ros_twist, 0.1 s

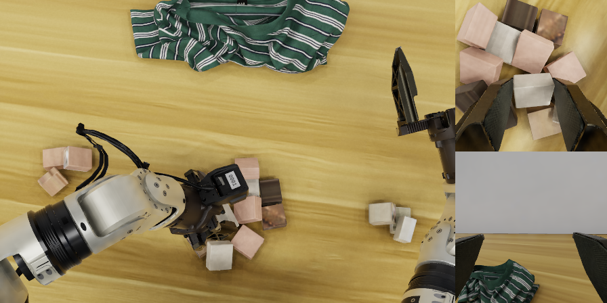R 422 -187 228, 87 38 30, 43 -90 -9, 80. L 258 10 34, 17 -47 -87, -84 -53 12, 35. Camera 93 -19 774, 32 5 -95, 16 -99 0

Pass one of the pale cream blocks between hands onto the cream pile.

right_twist: {linear: {x: -0.080, y: 0.061, z: -0.027}, angular: {x: 0.13, y: 0.52, z: 0.51}}
right_gripper: {position: 0.075}
left_twist: {linear: {x: 0.003, y: -0.003, z: 0.102}, angular: {x: -0.25, y: -0.26, z: -0.11}}
left_gripper: {position: 0.000}
